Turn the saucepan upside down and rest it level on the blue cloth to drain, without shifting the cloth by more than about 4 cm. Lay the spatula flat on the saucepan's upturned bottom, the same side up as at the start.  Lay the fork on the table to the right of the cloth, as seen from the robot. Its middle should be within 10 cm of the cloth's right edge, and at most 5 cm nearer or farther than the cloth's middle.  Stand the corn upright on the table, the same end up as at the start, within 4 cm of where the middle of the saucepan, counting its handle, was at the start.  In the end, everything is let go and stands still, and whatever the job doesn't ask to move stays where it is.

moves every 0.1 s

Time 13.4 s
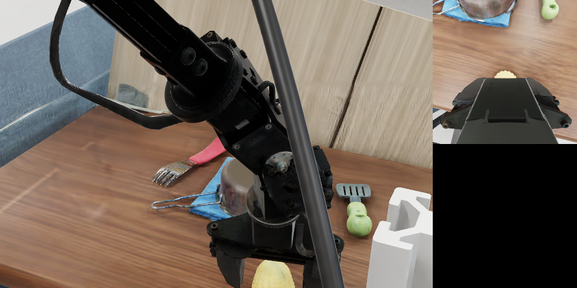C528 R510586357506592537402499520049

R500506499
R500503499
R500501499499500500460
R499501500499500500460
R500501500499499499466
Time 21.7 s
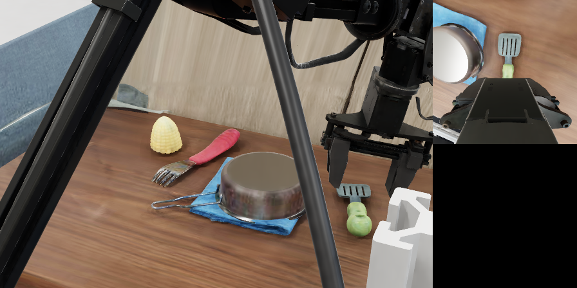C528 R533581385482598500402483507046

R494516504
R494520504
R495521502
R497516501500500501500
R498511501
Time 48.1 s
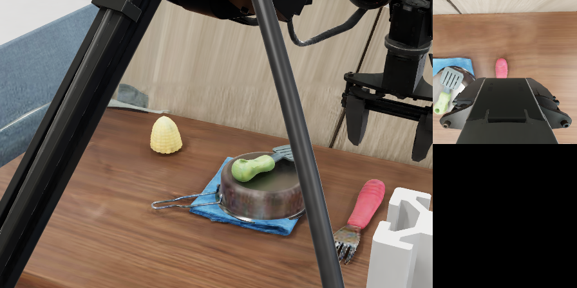C528 R539573391498600508410495543049

R501499499
R501499499
R502499498
R502499498
hold
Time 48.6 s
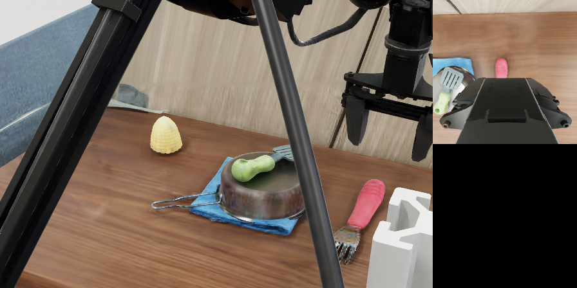C528 R539573391498600508410495543049

R501499499
hold
R502499498
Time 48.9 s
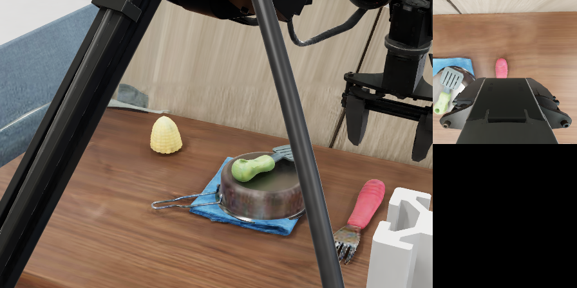C528 R539573391498600508410495543049

R502500498
R502500498
R501499499
hold
hold
R502500499
done
